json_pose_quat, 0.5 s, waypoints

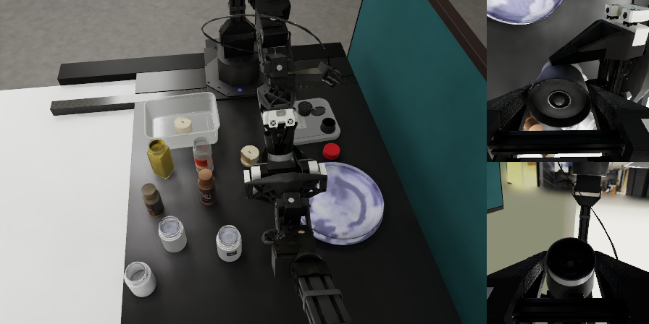R 33 -4 196, 7 98 -19, -100 6 -7, 50. L 30 7 215, 2 -50 -86, -8 -86 50, 59. Camera -98 -466 815, 7 59 -81, 99 -12 0
{"right": {"position": [0.033, -0.004, 0.196], "rotation": [0.483, -0.546, 0.545, 0.415], "gripper": 0.050}, "left": {"position": [0.030, 0.007, 0.215], "rotation": [0.259, 0.965, -0.036, 0.021], "gripper": 0.059}}

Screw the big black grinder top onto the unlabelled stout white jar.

{"right": {"gripper": 0.008}, "left": {"position": [0.032, 0.006, 0.213], "rotation": [0.259, 0.965, -0.035, 0.020], "gripper": 0.012}}
